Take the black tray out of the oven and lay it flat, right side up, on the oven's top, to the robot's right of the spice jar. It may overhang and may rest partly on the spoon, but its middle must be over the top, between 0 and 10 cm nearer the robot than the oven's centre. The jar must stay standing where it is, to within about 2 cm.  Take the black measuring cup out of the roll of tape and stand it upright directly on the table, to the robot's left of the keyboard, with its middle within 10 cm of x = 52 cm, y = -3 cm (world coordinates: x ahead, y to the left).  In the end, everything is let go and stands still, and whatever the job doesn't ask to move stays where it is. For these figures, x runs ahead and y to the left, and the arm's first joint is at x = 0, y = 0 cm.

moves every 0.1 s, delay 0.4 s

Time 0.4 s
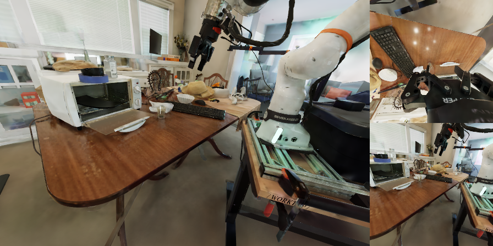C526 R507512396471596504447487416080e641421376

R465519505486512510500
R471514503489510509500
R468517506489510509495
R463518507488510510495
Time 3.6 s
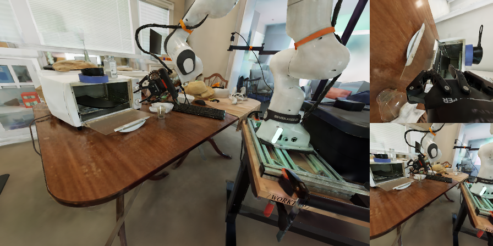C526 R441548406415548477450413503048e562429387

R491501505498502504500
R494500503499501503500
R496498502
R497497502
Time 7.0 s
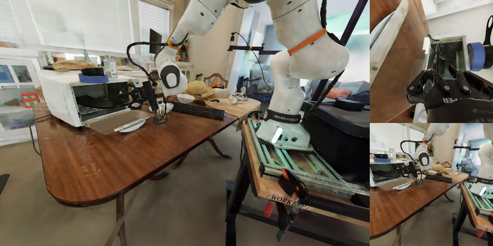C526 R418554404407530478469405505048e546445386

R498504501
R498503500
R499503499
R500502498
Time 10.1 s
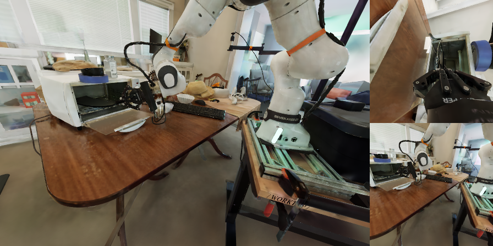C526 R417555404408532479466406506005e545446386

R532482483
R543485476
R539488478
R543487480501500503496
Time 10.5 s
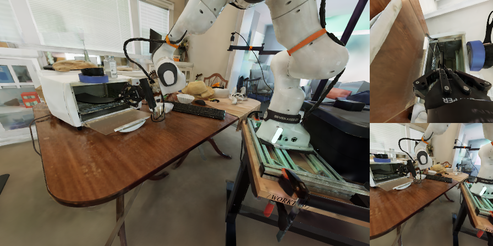C526 R416551404407531479467406506005e547444387

R547486484501501504496
R545486487501501504496
R549485490502501505496
R551484492502500505496
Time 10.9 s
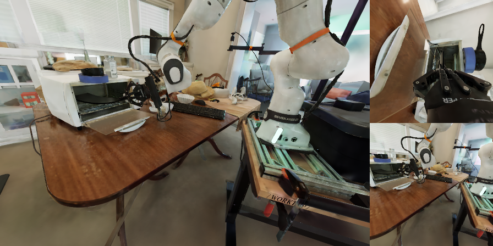C526 R424549399408533478465406506005e552438386

R554484494501501506496
R543484497501501506496
R544483499501501506496
R545483500502501506496
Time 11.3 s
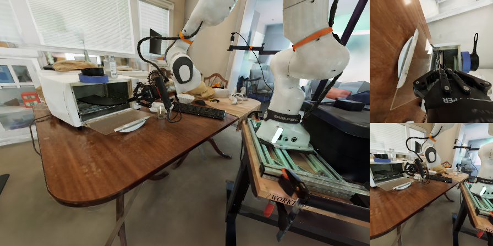C526 R436549396408534478464407506005e558432386

R550483500502501506496
R541484501502501506496
R543483501501501506496
R544482501501501506496
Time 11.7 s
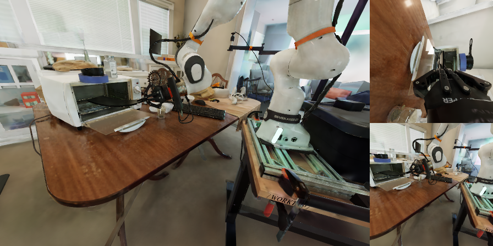C526 R448549394409534478464407506005e565427387

R549482501502501506496
R539482501502501506496
R539476505502501506496
R540471509502501507496
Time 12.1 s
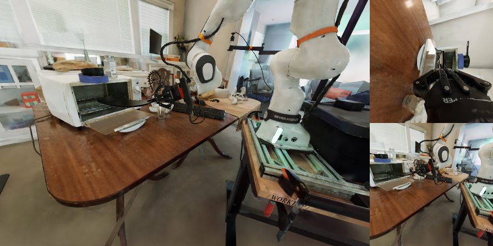C526 R460548394409534478464407507005e572423389

R537471511502501507496
R537461519502502507496
R536451526502502506496
R531439535502502506496
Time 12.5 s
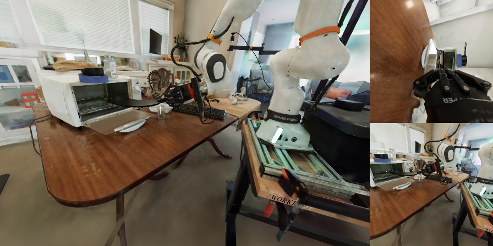C526 R471547394409534478464407507005e581419391

R526429542501503506496
R523423545500504506496e596498503
R521421545499504506496e592504498
R517442530499503506496
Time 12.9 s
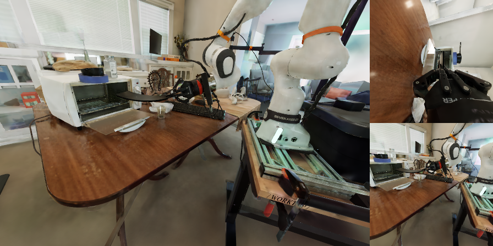C526 R480540399408533479465407506005e594416395

R512462514499502505496
R508482500499500503496
R505495494
R502498495
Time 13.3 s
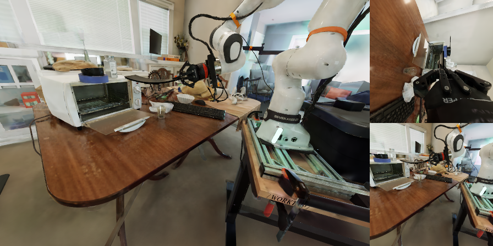C526 R485521413407531482467406505005e615414397

R501498497
R501497498
R501497499
R501497500
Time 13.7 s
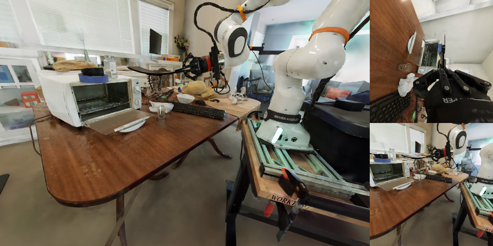C526 R487515416406529483470405505005e624415397

R500497500
R500497500
R500498500
hold
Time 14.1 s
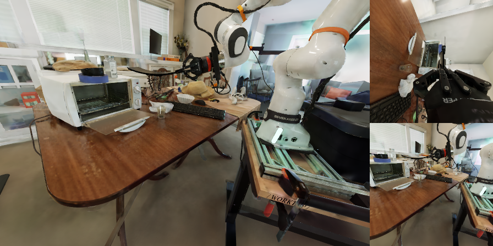C526 R487515415406529482469405506005e625415397

hold
hold
hold
hold
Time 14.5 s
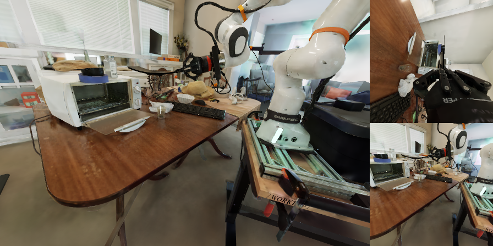C526 R488514415406529482470405506005e625416397

hold
hold
R493501512500501500496
R487502523
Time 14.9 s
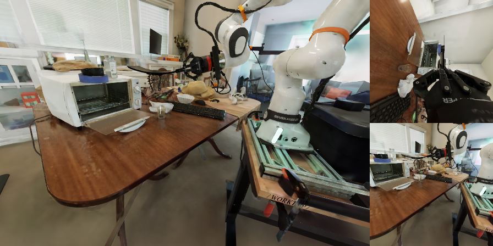C526 R488514415406528482471405506005e625416397

R480503536500502500496
R473505545500503500496
R470508546501503499496
R461511541
R454512535
R453512529501501498496
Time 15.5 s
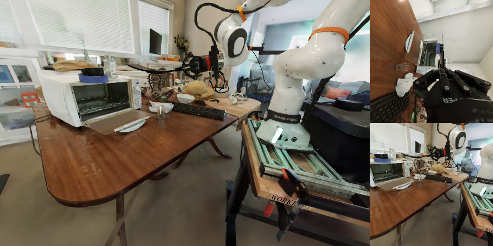C526 R486513420405526482472404507005e623415397

R448513524
R445513520
R443512517
R440512515
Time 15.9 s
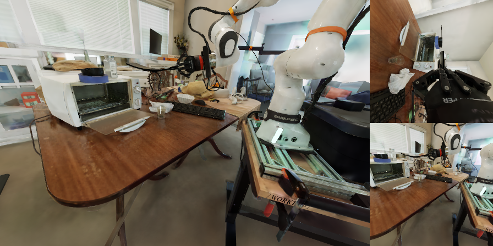C526 R478513430404525484473404507005e611414398

R438512514
R439511513
R439512513
R442512512501501500496
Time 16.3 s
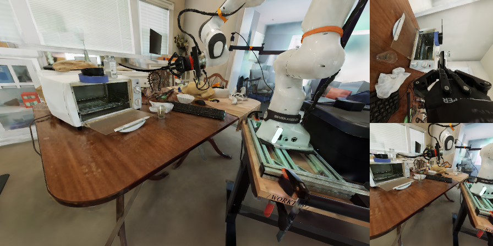C526 R466514435405526484473404507005e597416399

R447511511
R455511509
R462513507
R468514505
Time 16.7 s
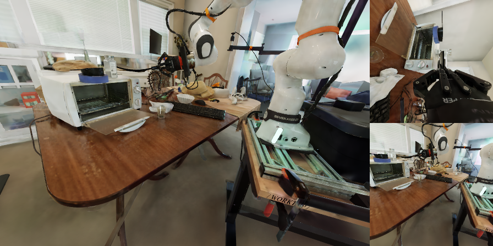C526 R452515438405526484472404507005e584419399

R473515503
R478513502
R481513501
R483512501
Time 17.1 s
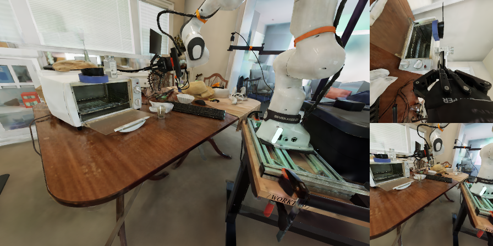C526 R442517441405526484472404507005e575422399

R484512500
R485512500
R485512500
R487510500
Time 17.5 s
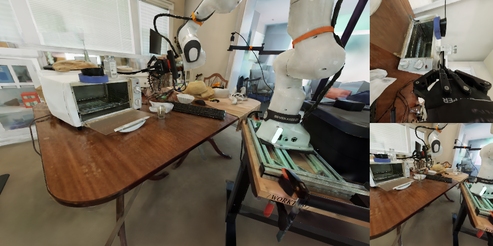C526 R439520441405527484472404507005e570425399

R488507500
R489505499
R490504499
R490503499
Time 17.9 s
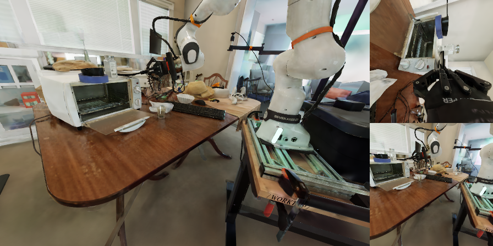C526 R437522442405527484472404507005e568426399

R490504499
R491504499
R494504499
R497503499
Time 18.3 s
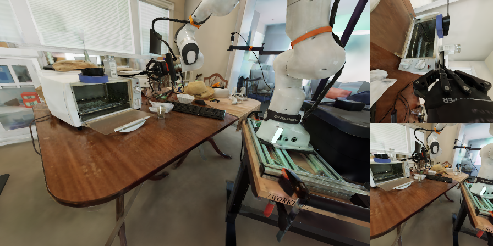C526 R437523442405527484472404507005e567427399

hold
hold
R502501500
R502500500
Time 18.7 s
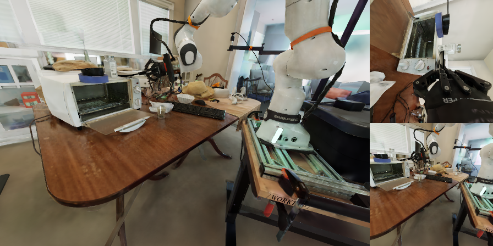C526 R434523442405526484473404508005e565428398

R502500500
R502500500
R502500501
R502500501
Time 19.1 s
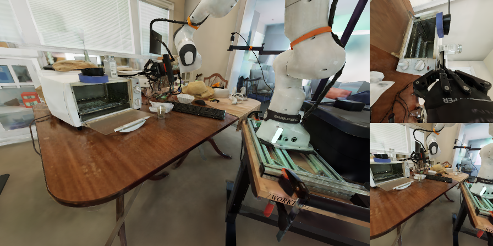C526 R434524441405526485473404507005e565428398

R502500501
R502500501
R502500500
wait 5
R502500500500501500531
R502500500500501500531
R501500499500500500529
R500498498500500501520
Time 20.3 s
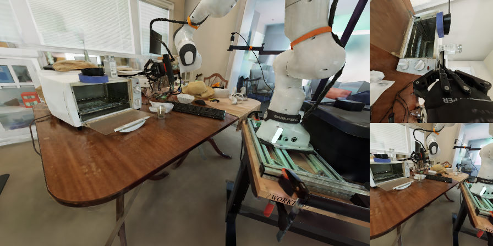C526 R434524442405526485473404506005e565428398

R500498498500500501511
R500498499
hold
hold
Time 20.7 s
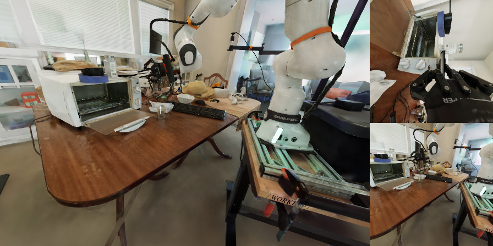C526 R434524442405527486472404507029e565428398

hold
hold
hold
hold
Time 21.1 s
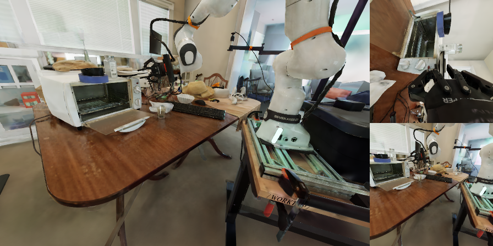C526 R434524442405527486472404507036e566427398

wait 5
R510497501
R521494502
R535490505
R545485506
R545484505
R543481499501497498500
R540479492501497496500
R523477479504496490505
R508476470505496484505
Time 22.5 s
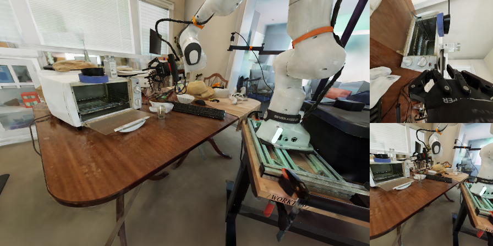C526 R442523444404527487472404507036e571425399

R497479469504497484500
R488478466505497483500
R482480468506498482500
R481483475505499483500
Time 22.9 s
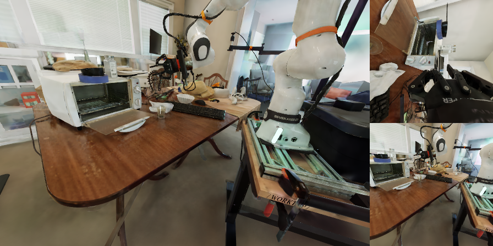C526 R452518442406531485468405503039e581420399

R476482475505501482508
R473483475506502481508
R475485481505503483506
R472486482505505484500
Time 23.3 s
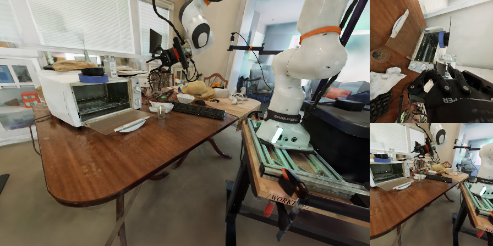C526 R450512429413546482454411496041e588417396

R475490490503506488500
R473492491503507488500
R474495495503507490500
R476496498503506492500
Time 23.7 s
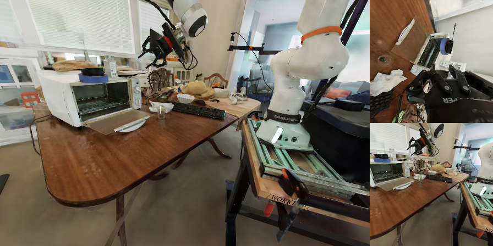C526 R446508419424562482439422489049e588417393

R470496494503508490500
R472497496502507492500
R464496489502509487500
R467497492501508489500
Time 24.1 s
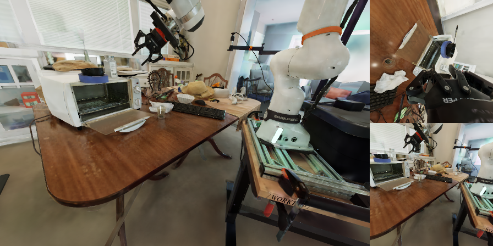C526 R442506414432572485429430488049e586417391

R460498489502510486500
R455499486502512483500
R459499490502510486500
R455499489503511486500
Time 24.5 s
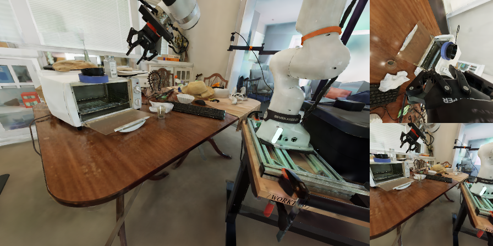C526 R438506410439579489422438490049e583418390

R456500490504511486500
R457500491504511486500
R463499495504509490500
R466499497505508491500
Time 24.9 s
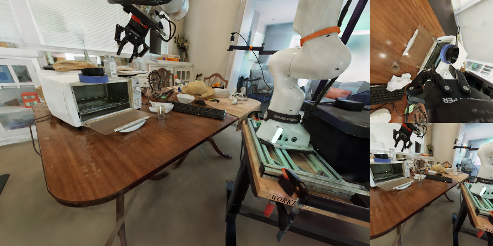C526 R431506404451587492413451495049e575422387

R470500498505507492500
R472499498505507493500
R473499498505507494500
R475500499505507495500
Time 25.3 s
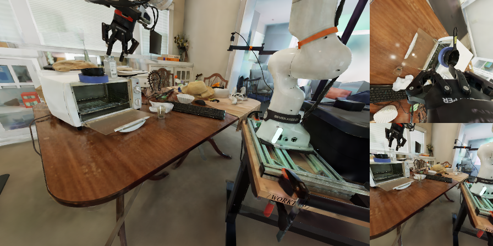C526 R424506399463593495407463501049e565427384

R477500499504506495500e471526499
R478500500504506495500e472526501
R479500500504506495500
R480501501504505496500
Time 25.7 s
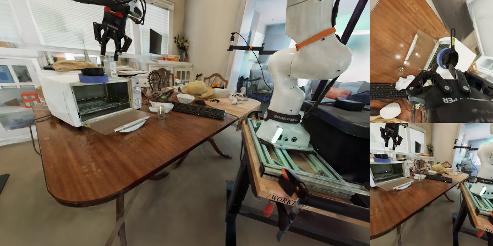C526 R420506397470595497405470503049e558432382

R483501502503505498500
R485502502503504499500
R488502503503504500500
R490501502503504500500
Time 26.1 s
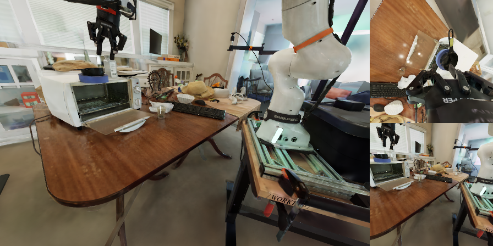C526 R417506396475597499403475505049e554437381

R491501502503504500500
R492501501502503500500
R493501501
R496500501
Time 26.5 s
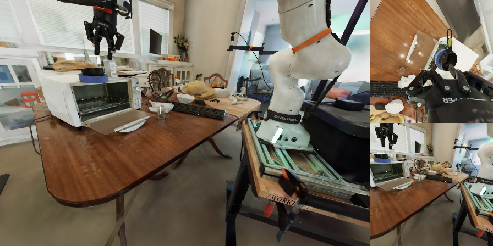C526 R416506396476597500403476506049e551439381

R498499501
hold
R502499499
R502500499
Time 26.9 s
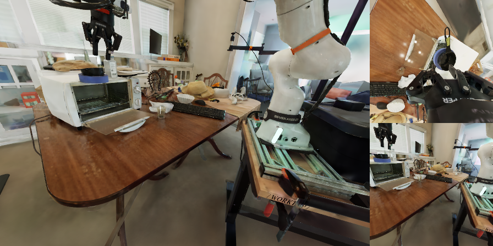C526 R414506396477597502403476508049e549441381

R502500499
R502500499
R502500499
R502500499
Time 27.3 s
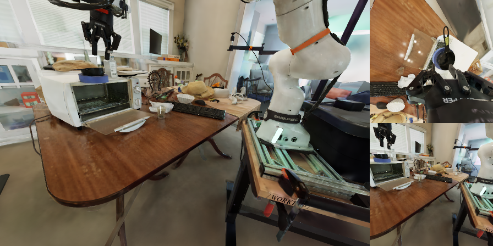C526 R413506396476597503403476508049e548442382

R502500500
R502500500
R502500500
R502500500
R502500500
R502500500
R502500500
R502500500
R502500500
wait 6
R498506499500499499500
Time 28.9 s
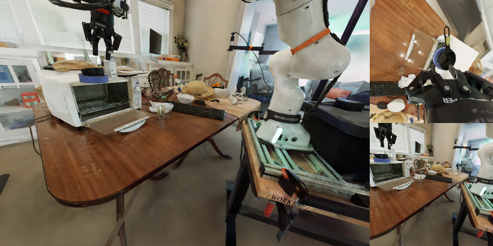C526 R414506397477597503403477509049e549442382

R496512499500499496500
R494521500500500495500
R491526501500500495500
R487527503500500496500
R486525503
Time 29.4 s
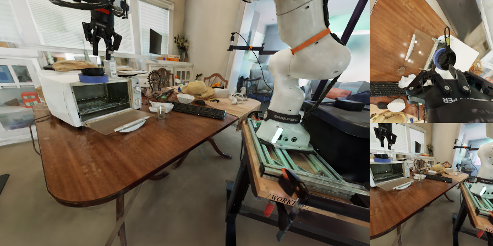C526 R414507396477597502403477509049e549442382

R486521503
R487516502
R487513502
R487511501
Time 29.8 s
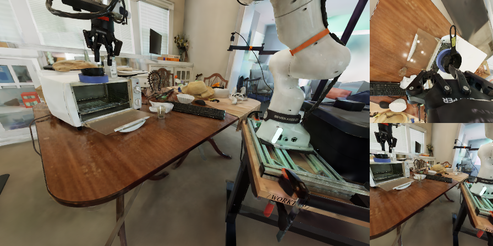C526 R415513396482598503402482508049e547444381

R487511501
R486512501
R486510501
R486508501
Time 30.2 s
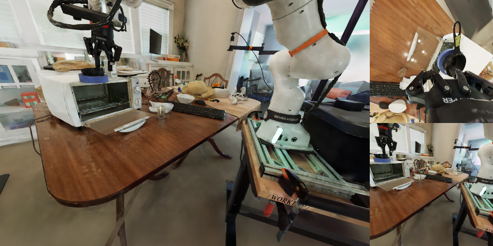C526 R414518396484599503402484508049e545447381

R485505501
R485504501498500503500
R485503501498500503500
R485503501498500503500
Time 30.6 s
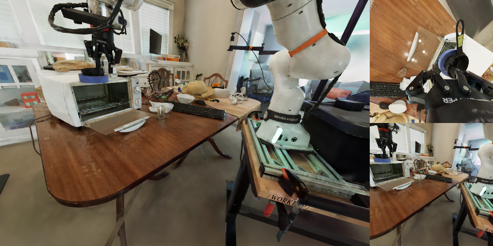C526 R414520396485599503401485508049e544447381

R487503502
R490502501
R494500500
R497499499
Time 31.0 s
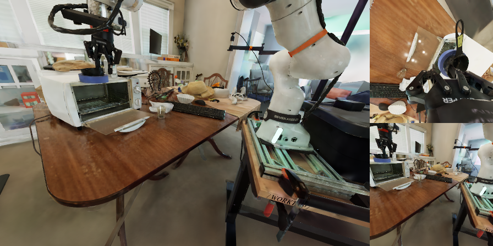C526 R414520396484599502402484508049e544448381

R500498499
R502498499
R503499500
R503500500
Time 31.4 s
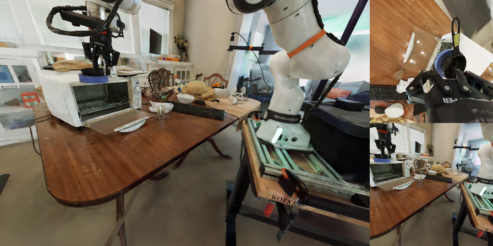C526 R411522397483598502402483509049e542451382

R503500500
R503500500
R503500500
R503500500
R503500500
R503500500
R503500500
R503500500
R503500500
R503499500
R502499500
R502498500
R501499499500500499460
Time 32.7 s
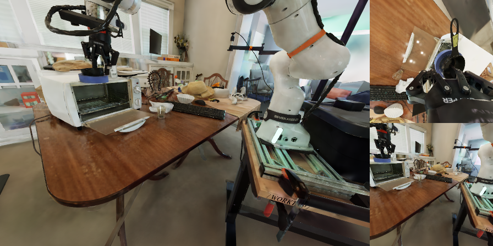C526 R410521396482598502402482508049e542451382

R501499499500500499460
R501500499500500499460
R501500499501500499464
R500500499501500500474
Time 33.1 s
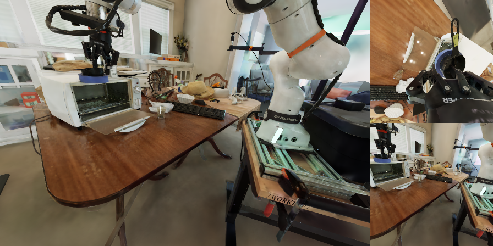C526 R410521396482598502402482508048e542451382

R500500499501500500483
R500500500501500500492
hold
hold
